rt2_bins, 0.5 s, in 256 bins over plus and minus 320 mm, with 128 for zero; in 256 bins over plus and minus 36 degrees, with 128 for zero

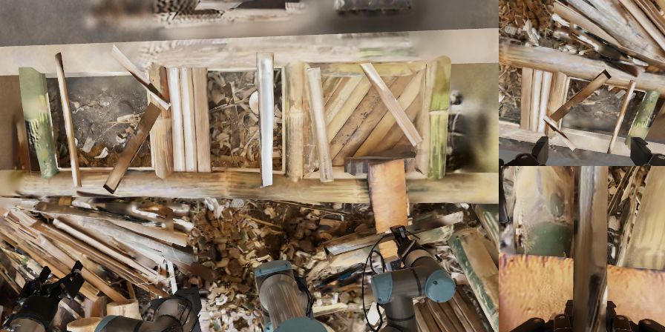R 180 -611 167, 20 11 -97, 97 10 21, 35. L 372 272 596, 49 0 -87, 0 100 0, 87. Camera 586 -403 1446, -7 17 -98, -21 -97 -15

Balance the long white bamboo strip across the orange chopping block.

0 128 128 128 128 128 128 119 128 128 128 128 128 128 1
